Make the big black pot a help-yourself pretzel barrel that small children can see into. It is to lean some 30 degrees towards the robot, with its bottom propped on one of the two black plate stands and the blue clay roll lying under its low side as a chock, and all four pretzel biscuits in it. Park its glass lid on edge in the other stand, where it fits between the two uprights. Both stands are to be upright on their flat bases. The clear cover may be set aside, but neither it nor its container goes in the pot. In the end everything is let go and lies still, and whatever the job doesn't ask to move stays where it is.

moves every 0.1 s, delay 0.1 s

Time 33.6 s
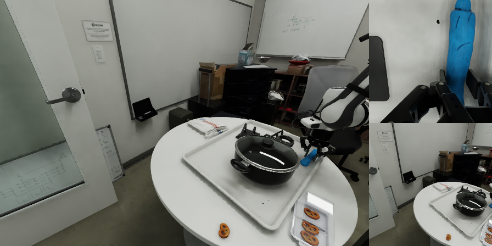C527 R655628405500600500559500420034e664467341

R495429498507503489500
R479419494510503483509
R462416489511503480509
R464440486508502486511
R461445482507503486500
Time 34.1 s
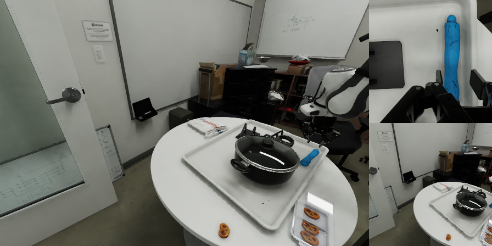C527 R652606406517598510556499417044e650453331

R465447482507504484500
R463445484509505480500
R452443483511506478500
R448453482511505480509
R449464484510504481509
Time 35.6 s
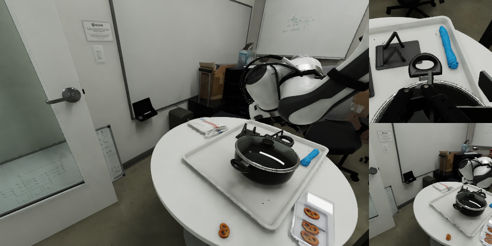C527 R606577391570565531542498409065e608457293

R458510496506502488500
R458510495506503488500
R463510496504502490500
R467511496503502492506
R472511496502503493506
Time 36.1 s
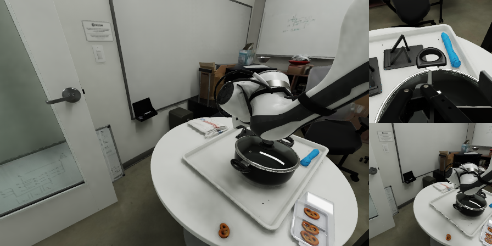C527 R594577389578552535541499409066e601471292

R475510495502503494500
R478510494501503496500
R480511494500503497500
R483511494499503498500
R484511494499503498500
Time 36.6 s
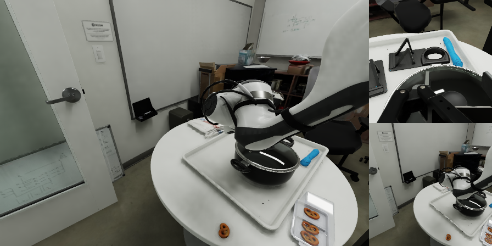C527 R587578389582544536540501408072e599481292

R485511494499503498500
R487511494499504499500
R490511495498504500500
R493511495498503501500
R495510496497503501500
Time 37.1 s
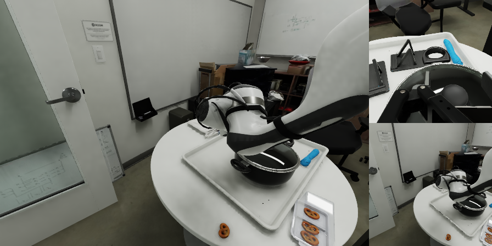C527 R584578388584540537540501408072e598486292

R496510495497503501500
R496509495497503501500
R495508496497502502500
R494505498
R495502499
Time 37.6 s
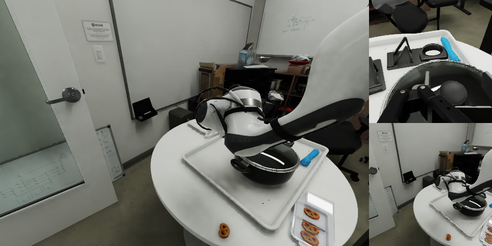C527 R584580387584541534538500407072e599488294

R496499499
R498499499
hold
hold
hold
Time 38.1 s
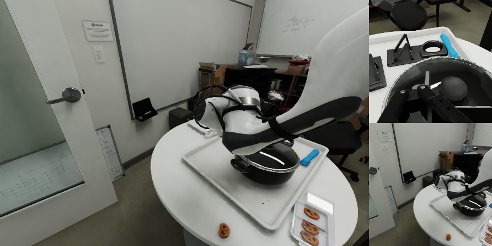C527 R582580387584543534537500407072e599489295

hold
R503509500
R505517501
R505518502
R504520503
R501519505
R499518506
R498517506
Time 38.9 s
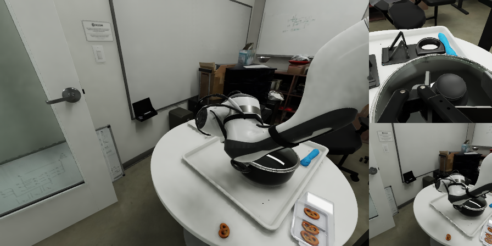C527 R585586386585541533537497407072e599492296

R498516506
R497512506502500503500
R496512506502500503500
R496512506502500503500
R497513505502500503500
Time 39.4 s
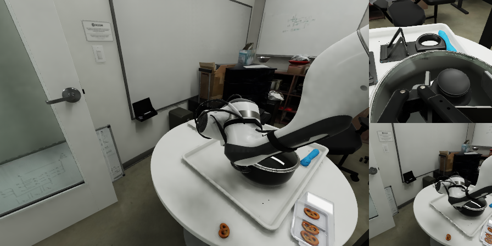C527 R586589387585541533537497407072e600496297

R498511504502500502500
R497508504502500502500
R497506504503500502500
R496504504503500502500
R497503503502500502500
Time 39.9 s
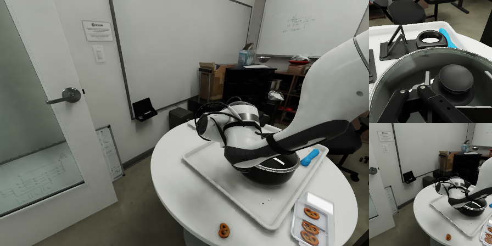C527 R586592387585541533537497407072e600498297

R497503503502500502500
R498502503502500502460
R498502503501500502460
R499502502501499501460
R499502502500499501460
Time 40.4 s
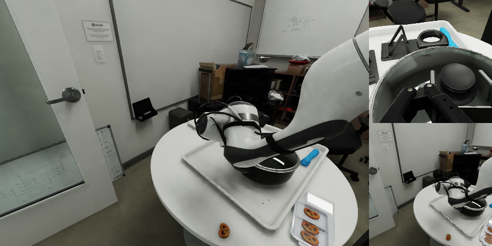C527 R585592388585542533537499407054e600498298

R499502501500499501460
R500501501500499500460
R500501501500499500460
R500501501500499500460
hold
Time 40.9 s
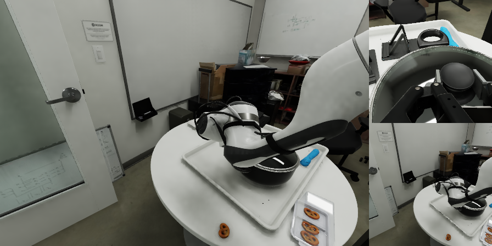C527 R585592388584542533537499407045e600498298

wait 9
R500488501
R500475501
R502461507500502504490
R503447512501505508490
R506442517502510513490
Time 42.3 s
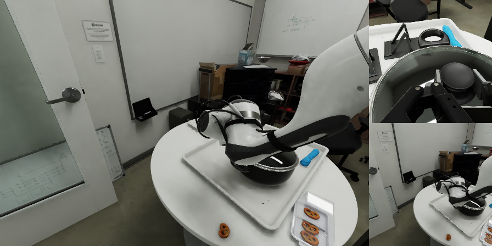C527 R585591389583545534538500408045e601494298

R511441518502514516490
R516447519502518519490
R518454518501519520490
R518458517501519521490
R517461516500518521490
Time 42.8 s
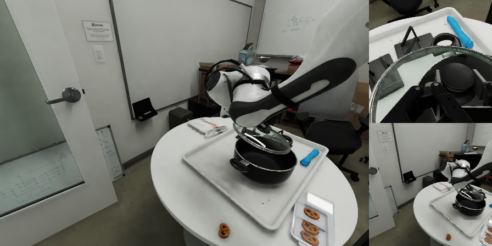C527 R585579400573563526524512404045e604479303

R516463515500518521490
R514464515500518521490
R513467515500518521490
R511470515500518522490
R510473515499517523490
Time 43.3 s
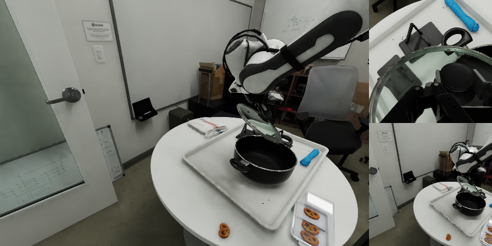C527 R590571412554582516499520402045e613466311

R510475516499517523490
R510478517499517523490
R509480517499516523490
R508483518499516523490
R507485519499515523490
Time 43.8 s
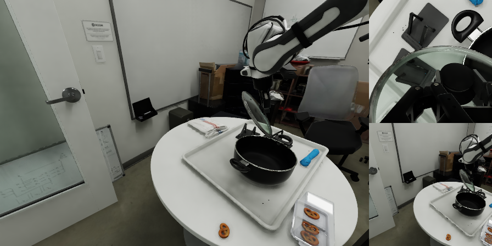C527 R593569422533594511477519405045e621460317

R506488520499515524490
R506489521499514524490
R506492522499513524490
R505493523499512524490
R504495524500511524490
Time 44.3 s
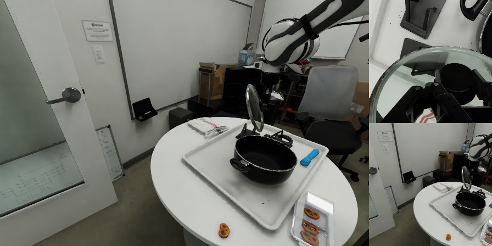C527 R596570434507599510453512413045e631459324

R503495525500511525490
R503496525501510524490
R502497524501509522490
R500497519500506518490
R497497516500504515490
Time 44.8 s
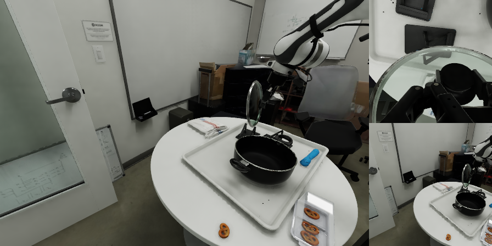C527 R600573444481597514436499423045e641460331

R494496515501503514490
R492494515501502512490
R492494515501501511490
R491492512501499508490
R491492512501499508490
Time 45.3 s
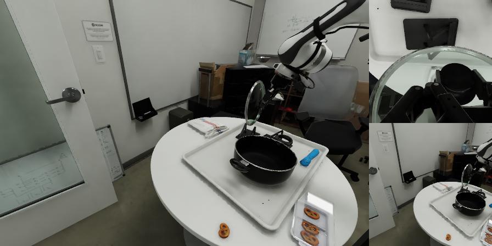C527 R602575448470594517430491429045e646462334

R491492512501499508490
R492493513501500509490
R492493512501499508490
R493492511501498507490
R492491510501498507490
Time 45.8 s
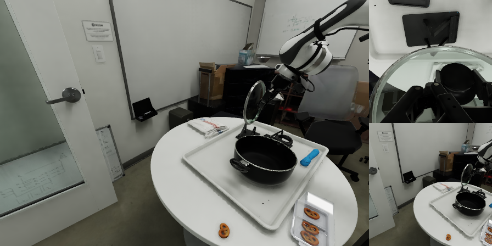C527 R602576450466592519428487432045e647463336

R491490509501497506490
R490490507501496505490
R490490506501496504490
R490490506501496504490
R490490505501496504490
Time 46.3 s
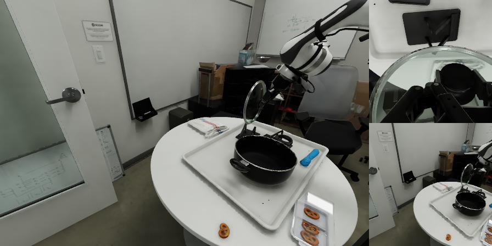C527 R602576451464591520428486432045e649464337

R492492504500496503490
R494495501499497502490
R497498499
hold
R501501498
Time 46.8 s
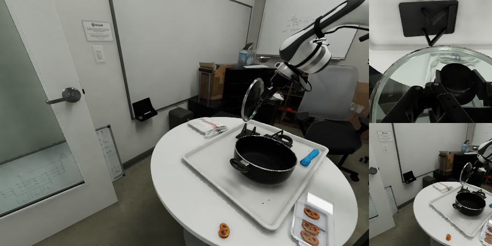C527 R599573453460590520430485430045e649465337

R502501499
hold
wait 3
R500510503
R500521506501500500490
R500532506
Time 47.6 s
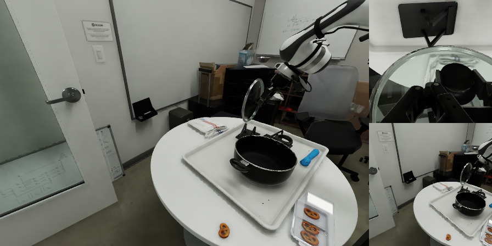C527 R600574453460590519431484430045e649466337

R500540505
R500539505
R499535506503501502490
R498530507504502502490
R498525507505502503490
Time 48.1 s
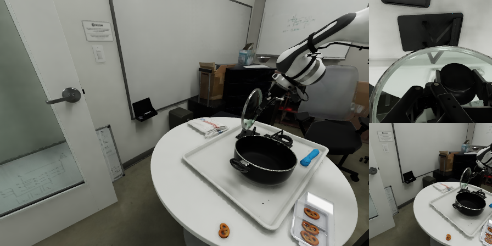C527 R601589452460590517431483429045e649475340

R498517507504502502490
R498514507504501502490
R498512507504501501490
R498511506504501501490
R498512505504502501490
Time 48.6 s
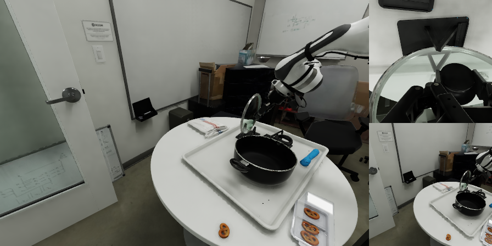C527 R601595452459589518432483429045e649480341

R498509505504502501490
R499509505503502501490
R499509505503501501490
R499509505503501501490
R499508504503501501490
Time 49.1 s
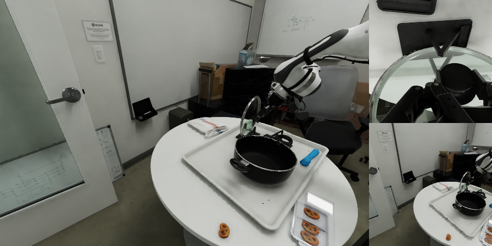C527 R601598453458589519432483429045e650482342

R499506504503501501490
R499506503503502501490
R499506502503502500490
R499506502503502500490
R499506501
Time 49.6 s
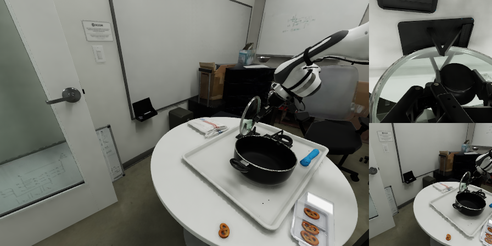C527 R601598453457588520431483429045e650483342

R500505500
R501505499
R502505498
R502505497
R502505497
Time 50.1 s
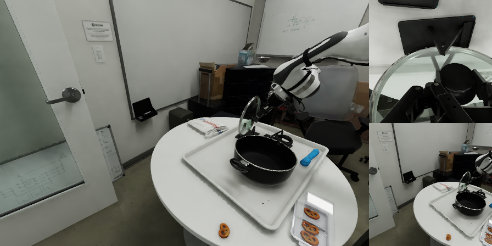C527 R600599454457587523431484430045e650483342

R502504496
R502504496
R502504496
R502504496499499499535
R502504496499499499535
R502504496499499499535
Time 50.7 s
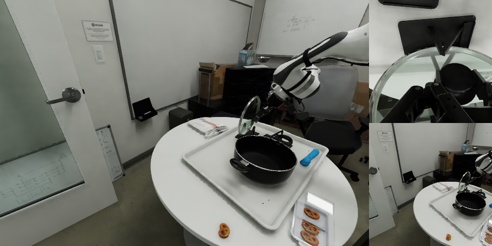C527 R600599454457587523431485430052e650484342

R502502498499500499528
R500497501500500500519
R499493503500500500509
R498493503
R498494502
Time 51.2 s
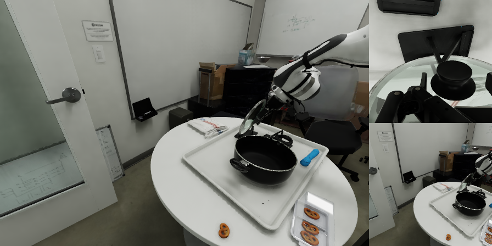C527 R601601453458588523431485430080e650484342

R499495501
R499497500
R499498500
hold
hold
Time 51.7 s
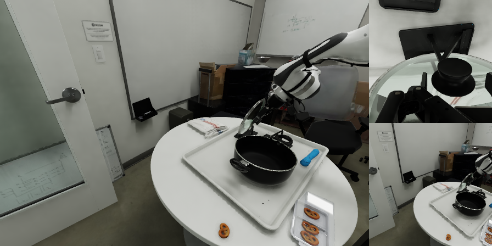C527 R601600454458588523431485429079e650483342

hold
R509494493
R519489488
R525480473499496499500
R529473459500492498500
R518471449501487497500
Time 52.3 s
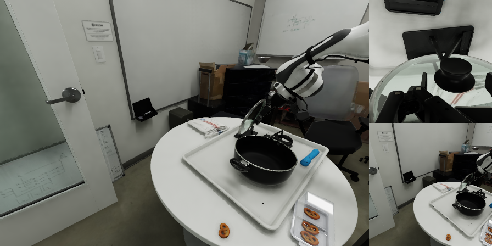C527 R604597452459588522431486429079e651479342

R505472442502484496500
R495476442502484496500
R491479441502483495500
R491481443503482493500
R494483447504482493500
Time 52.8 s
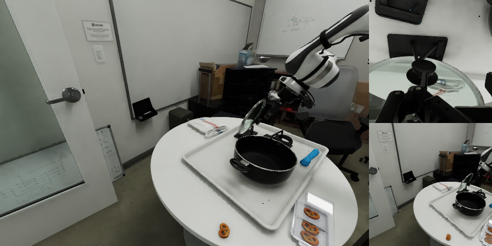C527 R604587435458590514447488416079e654460336

R494485447505482493500
R495487446505481493500
R497489450505482493500
R498491449505482493500
R498493448505481493500
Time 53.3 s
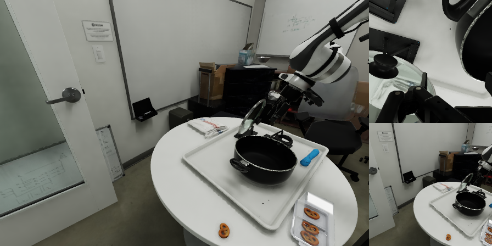C527 R599582419462592507466493406079e652449330

R499495451505483494500
R500497450505482494505
R501499448505481494505
R502500451506482494500
R502502450506482494500
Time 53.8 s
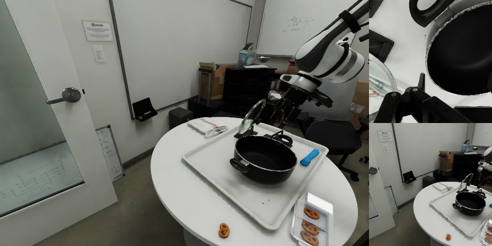C527 R598582402468595501487497401085e651442324

R503504449506481494500
R503504452506482495500
R503504451506482495500
R503504451506481495500
R503503453506481495500
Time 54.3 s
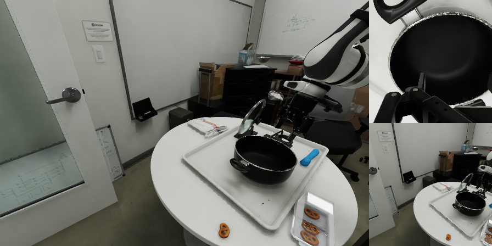C527 R597585385474597498508500400085e650437319

R503504452506481495500
R503504451506481495500
R503504454506481495500
R502505454506481495500
R502506454506480495500
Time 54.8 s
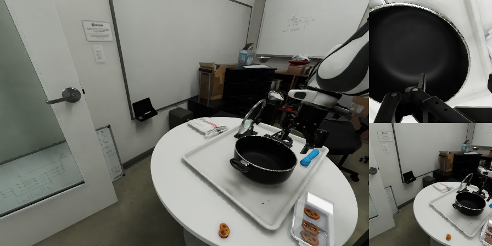C527 R597588368481598495529501404085e647434314

R502506456505481496500
R502508456505481496500
R502509456506481496500
R502508459506481496500
R502510459506481496504
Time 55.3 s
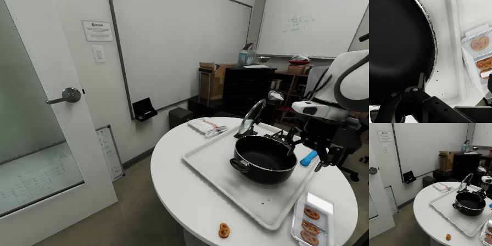C527 R596593352488599494547501412085e643433310

R502511459506480496500
R502512462505481496500
R502512465505483497500
R501512470505485498500
R501512476505487498500
